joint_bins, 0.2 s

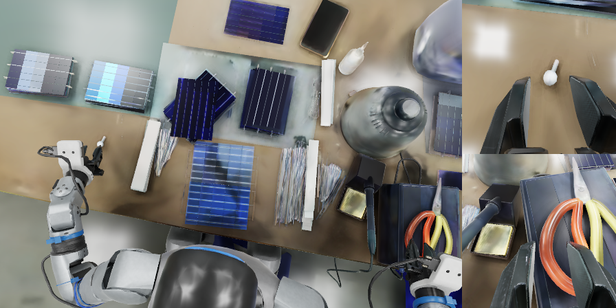R joints 48 -43 -61 -17 52 41 41, 130 -403 153, 79 -8 -60, -10 -100 -1, 26. L joints 23 44 40 -16 -42 51 -14, 210 369 50, 74 14 -66, 19 -98 0, 32. Camera 141 1 864, 15 3 -99, 19 -98 0

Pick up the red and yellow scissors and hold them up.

116 132 147 131 118 119 122 84 128 128 128 128 128 128 128 102
